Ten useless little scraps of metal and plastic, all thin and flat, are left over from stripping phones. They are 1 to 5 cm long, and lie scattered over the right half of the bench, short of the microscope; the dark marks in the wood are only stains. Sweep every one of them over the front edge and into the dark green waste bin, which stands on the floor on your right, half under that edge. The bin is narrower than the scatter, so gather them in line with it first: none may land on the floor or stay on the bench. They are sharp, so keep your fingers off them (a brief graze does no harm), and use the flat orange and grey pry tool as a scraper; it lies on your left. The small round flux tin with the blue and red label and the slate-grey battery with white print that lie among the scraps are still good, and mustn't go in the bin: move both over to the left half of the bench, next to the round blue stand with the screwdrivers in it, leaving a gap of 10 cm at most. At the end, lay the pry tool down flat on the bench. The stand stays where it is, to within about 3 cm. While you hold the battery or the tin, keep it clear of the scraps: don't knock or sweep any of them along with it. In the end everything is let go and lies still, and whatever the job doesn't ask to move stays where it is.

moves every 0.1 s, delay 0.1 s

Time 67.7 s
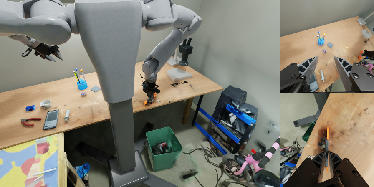C537 R517673461500600501424499564005e565548472 L378600462524585547597477493045e361515360

R519500482
R518500483
R518500483
R518500483
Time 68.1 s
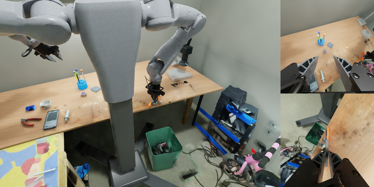C537 R524673455500600501424499564005e569546468 L378600462524585547597477493045e361515360

R518500483
R518500483
R518500483
R518500483
